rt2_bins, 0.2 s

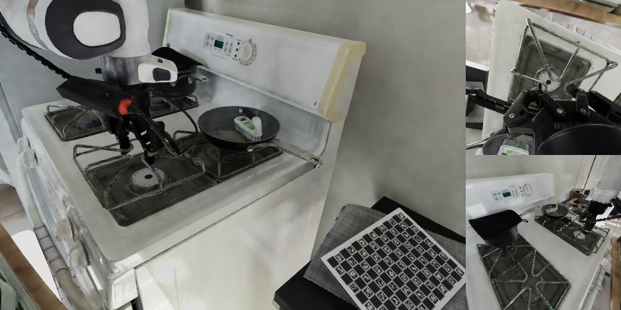R 349 28 61, -2 3 -100, -15 99 3, 68. Camera 62 -462 403, 66 53 -53, 64 -77 4

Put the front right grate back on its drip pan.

0 129 128 122 128 128 128 110
